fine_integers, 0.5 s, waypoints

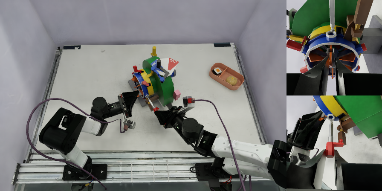R 220 -37 172, 83 54 -13, 33 -68 -66, 15. L 315 62 165, 33 -94 1, 0 -1 -100, 12. Camera -165 18 971, 51 2 -86, -1 -100 -2
22010,-3727,17227,-19020,1452,-13293,1538,31517,6178,16475,-3455,20282,-20492,1151

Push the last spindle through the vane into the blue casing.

22441,-3378,17496,-18913,1536,-13306,0,31573,5825,16355,-3494,20281,-20506,0
